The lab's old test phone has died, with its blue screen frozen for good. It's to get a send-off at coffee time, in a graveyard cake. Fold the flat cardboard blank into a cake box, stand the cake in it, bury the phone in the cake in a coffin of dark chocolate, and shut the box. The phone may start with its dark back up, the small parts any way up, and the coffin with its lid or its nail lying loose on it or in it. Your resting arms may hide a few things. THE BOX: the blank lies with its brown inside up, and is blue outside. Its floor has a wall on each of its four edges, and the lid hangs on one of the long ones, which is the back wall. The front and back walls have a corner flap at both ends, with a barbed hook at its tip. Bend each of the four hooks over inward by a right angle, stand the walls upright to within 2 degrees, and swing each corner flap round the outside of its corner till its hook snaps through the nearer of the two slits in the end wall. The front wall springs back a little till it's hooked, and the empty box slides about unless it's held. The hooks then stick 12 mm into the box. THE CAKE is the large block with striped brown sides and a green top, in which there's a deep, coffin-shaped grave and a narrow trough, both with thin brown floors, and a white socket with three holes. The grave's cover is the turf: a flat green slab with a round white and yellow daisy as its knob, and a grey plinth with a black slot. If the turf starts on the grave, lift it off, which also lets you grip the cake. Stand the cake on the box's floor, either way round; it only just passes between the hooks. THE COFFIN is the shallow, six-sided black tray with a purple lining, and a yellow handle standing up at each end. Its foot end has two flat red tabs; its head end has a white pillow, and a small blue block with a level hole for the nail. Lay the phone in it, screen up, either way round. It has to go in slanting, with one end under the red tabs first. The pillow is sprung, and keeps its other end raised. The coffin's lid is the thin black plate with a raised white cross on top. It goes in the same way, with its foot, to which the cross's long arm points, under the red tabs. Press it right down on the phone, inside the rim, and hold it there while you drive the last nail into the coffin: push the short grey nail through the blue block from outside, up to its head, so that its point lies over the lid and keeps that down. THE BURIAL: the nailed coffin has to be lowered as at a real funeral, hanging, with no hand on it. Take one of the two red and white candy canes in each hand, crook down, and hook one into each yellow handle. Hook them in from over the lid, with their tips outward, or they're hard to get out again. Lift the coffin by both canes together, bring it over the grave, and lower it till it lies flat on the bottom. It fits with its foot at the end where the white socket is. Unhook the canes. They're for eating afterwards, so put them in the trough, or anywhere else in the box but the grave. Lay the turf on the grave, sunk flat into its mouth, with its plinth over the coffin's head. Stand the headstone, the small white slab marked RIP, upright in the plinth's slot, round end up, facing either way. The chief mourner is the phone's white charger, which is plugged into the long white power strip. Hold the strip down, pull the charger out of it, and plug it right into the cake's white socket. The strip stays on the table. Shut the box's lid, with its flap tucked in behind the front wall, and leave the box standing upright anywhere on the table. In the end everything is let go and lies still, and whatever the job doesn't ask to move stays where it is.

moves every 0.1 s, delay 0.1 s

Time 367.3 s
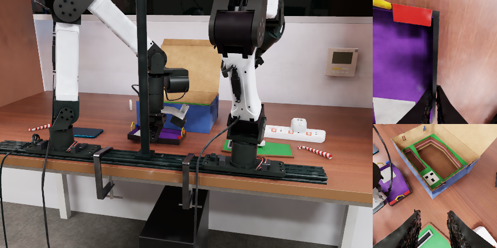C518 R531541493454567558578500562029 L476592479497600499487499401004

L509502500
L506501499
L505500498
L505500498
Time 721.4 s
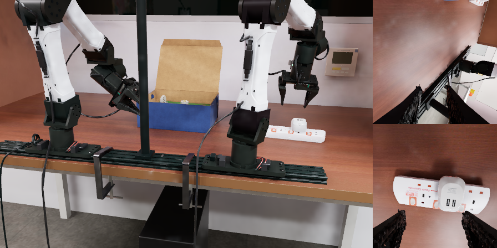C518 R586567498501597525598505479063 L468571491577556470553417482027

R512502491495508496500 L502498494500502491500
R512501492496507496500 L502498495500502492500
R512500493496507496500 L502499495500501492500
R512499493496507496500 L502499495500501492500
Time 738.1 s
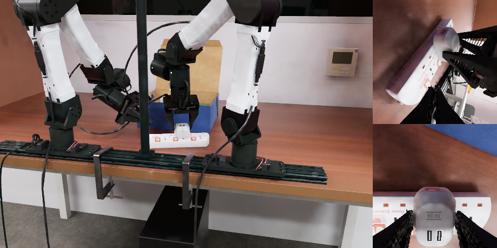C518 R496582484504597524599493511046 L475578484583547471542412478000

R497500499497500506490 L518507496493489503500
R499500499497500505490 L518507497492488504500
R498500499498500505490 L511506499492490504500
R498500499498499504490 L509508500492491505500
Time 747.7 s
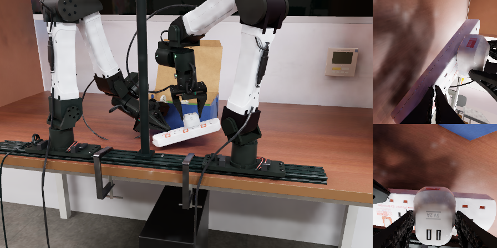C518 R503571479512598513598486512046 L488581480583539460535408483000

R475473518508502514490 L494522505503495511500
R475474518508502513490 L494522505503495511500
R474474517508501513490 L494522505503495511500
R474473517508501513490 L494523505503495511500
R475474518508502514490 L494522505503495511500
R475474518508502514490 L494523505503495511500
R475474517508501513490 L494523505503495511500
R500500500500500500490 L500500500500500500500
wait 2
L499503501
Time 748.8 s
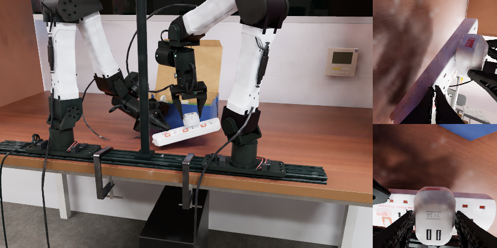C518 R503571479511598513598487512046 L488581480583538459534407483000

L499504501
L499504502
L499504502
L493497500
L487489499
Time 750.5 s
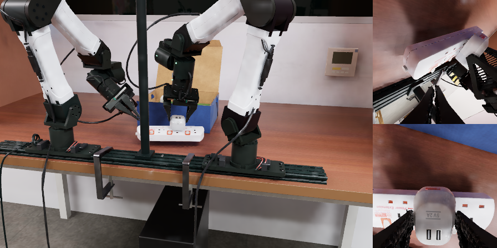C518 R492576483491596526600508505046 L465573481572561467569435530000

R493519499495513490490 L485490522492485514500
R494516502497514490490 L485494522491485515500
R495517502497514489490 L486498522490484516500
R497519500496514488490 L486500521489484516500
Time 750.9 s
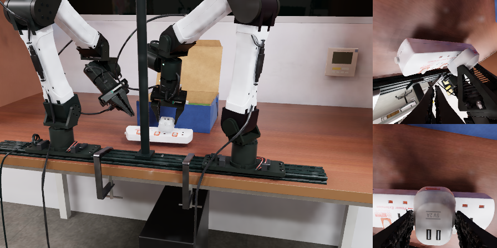C518 R482576485492597524599510493046 L459572486564570469574454549000

R498521501496514487490 L485500522488483517500
R497520501497514488490 L485501521487483517500
R497520502497514488490 L485501521488483517500
R498520502498514487490 L484501521488483517500
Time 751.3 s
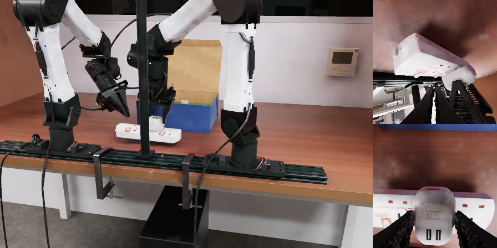C518 R474576487494597522597511480046 L454575490555577467572476565000

R498521502498513487490 L485500521488483517500
R501521501498512487490 L486500519489484516500
R506521500498510487490 L489498516492487513500
R509521500499508487490 L492496512496490508500
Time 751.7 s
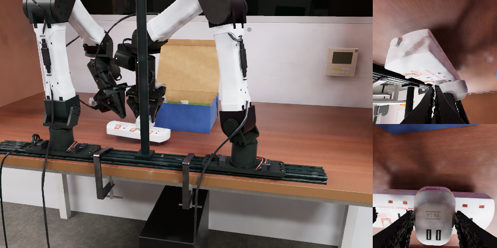C518 R467576489496598521595511470046 L450576494547581464566495575000

R511522499499505486490 L496495510499494504500
R512523498499504486490 L498494508500496501500
R515523498499502486490 L499494507500497500500
R515523498499501486490 L499493507500497500500
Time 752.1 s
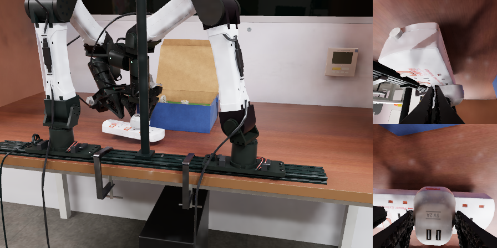C518 R463576490496598521593512464046 L449577495545582464562500578000

R515523498499501485490 L499493507
R513524498499500485490 L500493507
R515524497499500485490 L500493508
R519524497499500486490 L500493507
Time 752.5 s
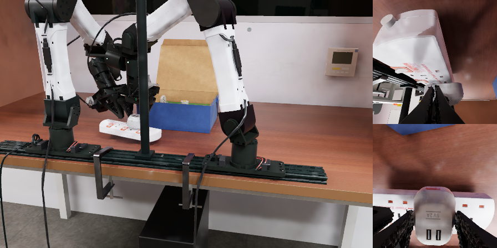C518 R460576490496598521592511463046 L449577495544582464562501578000

R521523497499500486490 L500493507
R522523497499500485490 L500493507
R522523497499500485490 L500493507
R522523497499499486490 L500493507
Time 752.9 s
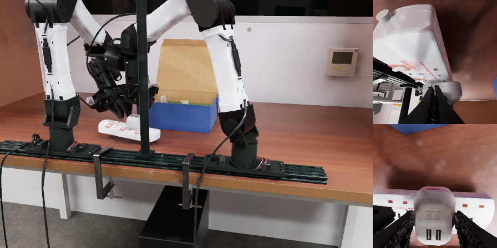C518 R460576490497598521592511463046 L449577495544582464562501579000

R522523497499499486490 L500495506
R522523497499499486490 L500497503
R522523497499499486490 L500498501
R522523497499499486490
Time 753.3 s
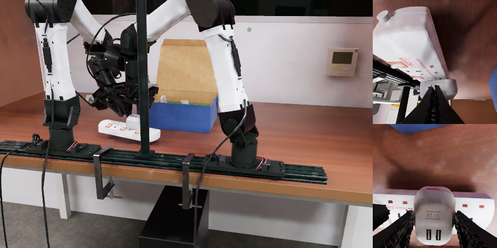C518 R460576490497598521592511463046 L449576496545582465561500579000

R522523497499499485490
R521520497499499487490
R516514497500499490490
R512510498500499493490
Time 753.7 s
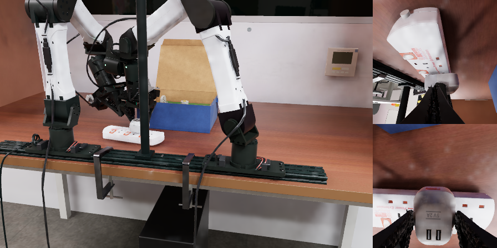C518 R463580490503598520593505462046 L449575496545582465561500579000

R512509497500499494490
R511509497500499494490
R512510497499499494490
R512510497499499494490
R511510497499499494490
R511510497500499494490
R511509497500499494490
R512510497499499494490
R512510497499499494490
R508509498499499494490
R501508499499500494490
R497508501499500494490
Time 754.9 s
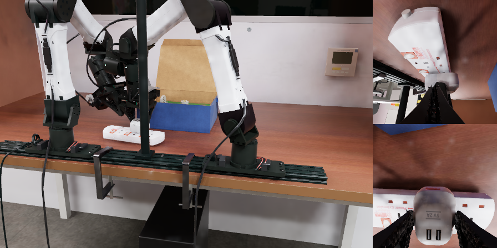C518 R463580490504598520593504462046 L449575496545582465561500580000

R498507501500500495490
R502506500500500495490
R506506498500500495490
R506506499500500495490
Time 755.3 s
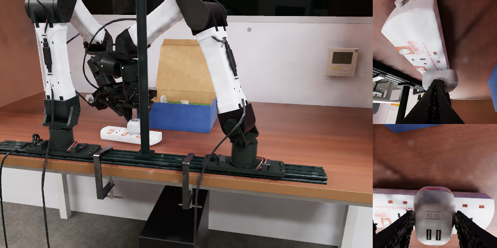C518 R461580491505598520593503463046 L449575496545582465560500580000

R507507499500500495490
R507507499500500495490
R507507499500500495490
R507507499500500495490
R507507499500500495490
R506506499500500496490
R505504500500500497490
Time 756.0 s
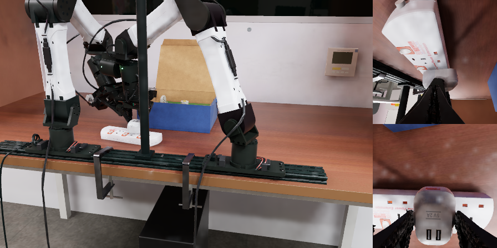C518 R461581491506598520593502463046 L449575496545582465560500580000

R504502499
R504502499
R503502499
R503502499
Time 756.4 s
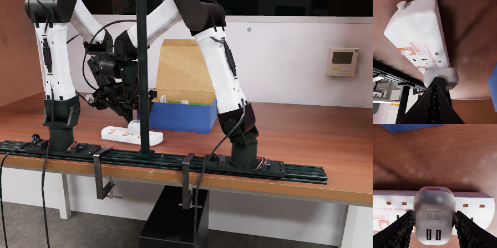C518 R462581491507598520593500463046 L449575496545582465560500580000

R503502499
R503502499
R503502499
R503502499
R502502499
R502502499
R502502499
R502501499
R502501499
R502501499
R502501499
R502501499
R501501499
R501501499
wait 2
L498507500
L497514499
L496520498
L494524493498502501500
L494521490497502501500
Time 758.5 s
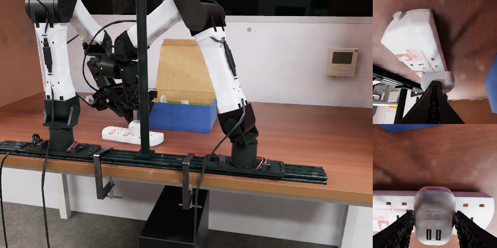C518 R462581491508598520593500463046 L449577498546583468559498581000

L496519490497503501500
L498518490498503501500
L498517490498503501500
L499516489497503501500
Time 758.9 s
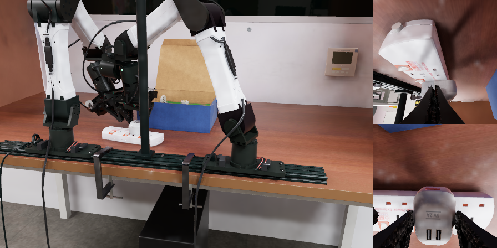C518 R462581491508598520593500463046 L448581498546582467559498581000

L500516489497502501500
L500515489497502501500
L500515488497502501500
L501515488497502501500
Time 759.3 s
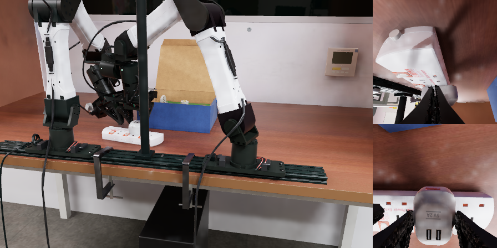C518 R462581491508598520593500463046 L448583498547583468559498581000

L501514487496502501500
L501512487496502501500
L501510489496502501500
L500509489497501501500
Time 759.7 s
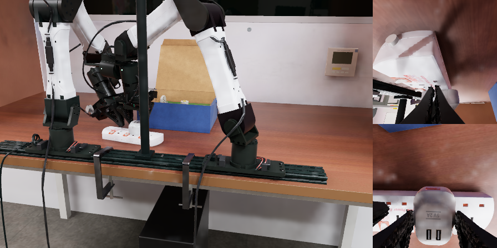C518 R462581491508598520593500463046 L448585497546583468560498580000

L500509490497501501500
L500508490497501501500
L500508490497502501500
L500507490497502501500
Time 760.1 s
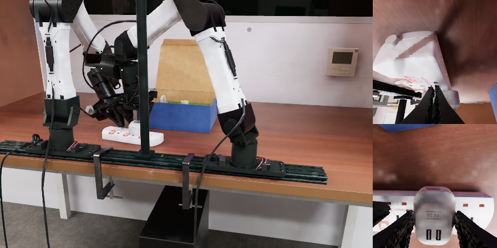C518 R462581491508598520593500463046 L448585497546583468559498580000

L500508490497502501500
L500508490497502501500
L500508490497502501500
L500507490497502501500
L500507490497502501500
L500508490497502501500
L500508491498502501500
L500508490497502501500
L500508490497502501500
L500507490497502501500
L500507490497502501500
L500508490497502501500
L500508491498502501500
L500508490497502501500
L500508490497502501500
L500508490497502501500
L500507490497502501500
L500501490497502501500
L500495490497502501500
L501495492
L502497496
L502502500
L502506499
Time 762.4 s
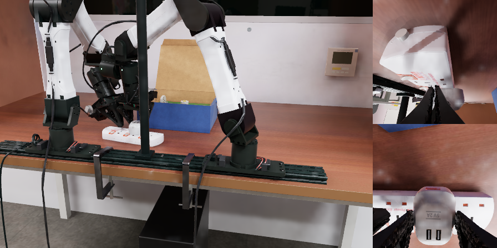C518 R462581491508598520593500463046 L448584495545582465560501580000

L496513501504503504500
L490520502505504508500
L483525500504505512500
L478529497503505515500
L475531496503505517500
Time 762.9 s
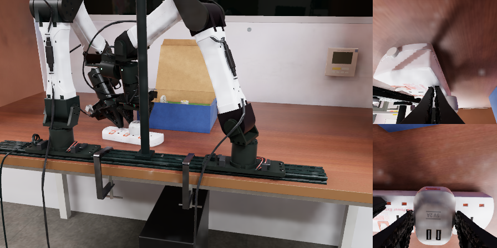C518 R462581491508598520593500463046 L447586499543585470561497580000

L470536498504506520500
L470536497504506520500
L471535497503506520500
R499494502502500501490 L470535497503506520500
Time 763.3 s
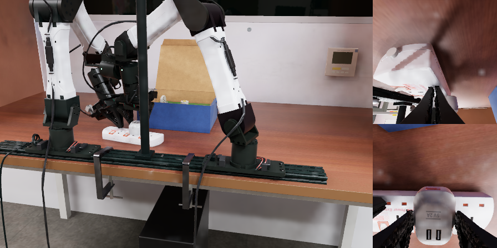C518 R462582491508598520593500463046 L447587499543585471560497580000

R497489505504501502490 L470535497503506520500
R496483507506501504490 L470535497503506520500
R494477509508501505490 L471535497503506520500
R494472511510501506490 L470535497503506520500
R493466512511501507490 L470535497503506520500
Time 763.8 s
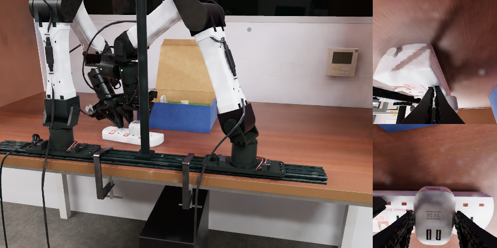C518 R462581491508598520593500462046 L447587499543585471560497580000

R492460514512501509490 L470535497503506520500
R491454516514501510490 L470535497503506520500
R491455516514501510490 L470535497503506520500
R491455516513501510490 L470535497503506520500
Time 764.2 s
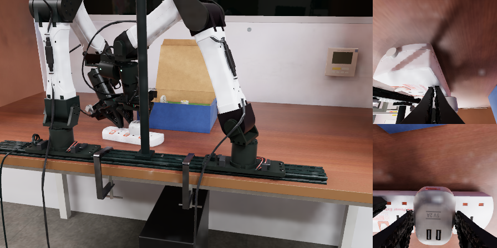C518 R462581491509597521593500463046 L447587499543585471560496580000

R491455515513501510490 L470535496503506520500
R491455515513501510490 L470535496503506520500
R491455515512501511490 L470535496503506520500
R491455515512501511490 L470535496502506520500
R494456511508501508490 L470535496502506520500
R497456507504501505490 L470535496502506520500
R497457504501500503490 L470535496502506520500
R500500500500500500490 L500500500500500500500
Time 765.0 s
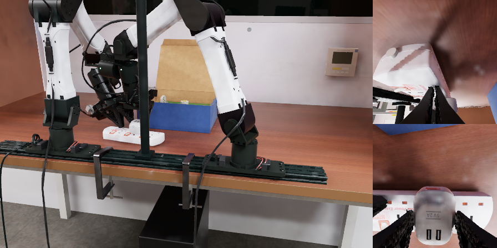C518 R463577490512597520593496463046 L448587500544586472560495580000

R500500500500500500490 L500500500
R506505497498500497490 L499502501
R505505498498500497490 L499503502
R504505499498500498490 L499503501
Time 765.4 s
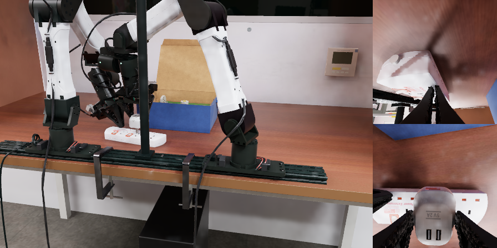C518 R462576491510597522593499462046 L448586500544586473560495580000

R504505499498500498490 L499503501
R504499499498500498490 L499507501
R503493499498500498490 L499512501
R502486501 L498512500
R497479505 L498511498
R498468508501499503490 L497511497
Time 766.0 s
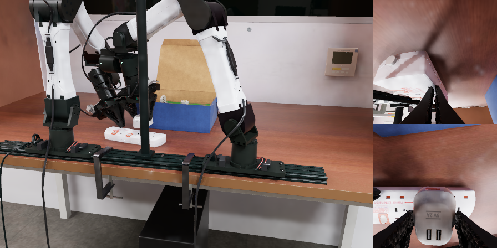C518 R466575489515597519592493463046 L448587501545585473560494580000

R503460508502498504490 L496511497
R508455513502491505490 L493498497500501503500
R512451518503484507490 L491486498500501503500
R513454521502477507490 L489474502
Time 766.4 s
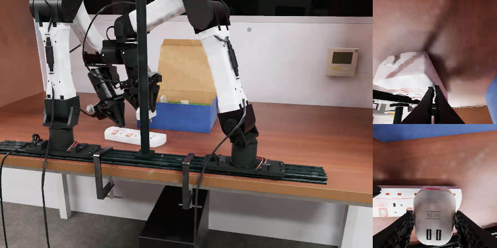C518 R470566490516597518594491467046 L447586499544585471559497581000

R513461520501473506490 L489465510504502501500
R513469518500470505490 L491463514509506499500
R513473516500469505490 L493464514512510498500
R514475515499468505490 L499473512517515496500
